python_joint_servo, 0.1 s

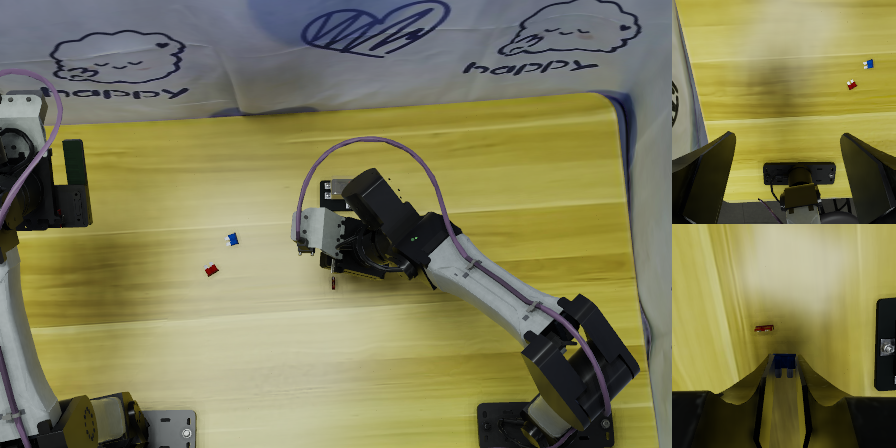R joints 42 97 63 -27 -25 -35, 244 -18 69, 4 60 -80, 99 -10 -2, 16. L joints 11 85 109 -86 6 9, 277 351 303, 47 -2 -88, -1 -100 2, 87. Camera -21 2 1338, 25 -1 -97, -2 -100 0
right.servo_j([0.737, 1.700, 1.093, -0.463, -0.429, -0.614])
right.gripper.move(0.016)
left.servo_j([0.194, 1.487, 1.902, -1.502, 0.112, 0.166])
left.gripper.move(0.087)

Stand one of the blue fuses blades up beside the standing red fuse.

right.servo_j([0.854, 1.816, 1.285, -0.661, -0.277, -0.598])
right.gripper.move(0.000)
